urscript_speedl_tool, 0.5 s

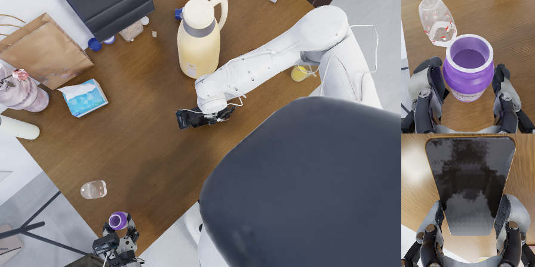R 31 916 241, 0 100 1, -29 -1 96, 73. L -281 867 -151, -37 43 82, 92 5 39, 62. Camera 970, 0 98 18, 100 0 0

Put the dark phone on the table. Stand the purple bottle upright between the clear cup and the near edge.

speedl(in_tool([0.029, -0.008, 0.060, 0.00, 0.00, 0.01]), a=5) # right
rq_move(133) # right
speedl(in_tool([-0.064, -0.042, 0.015, 0.09, 0.26, -0.20]), a=5) # left
rq_move(145) # left
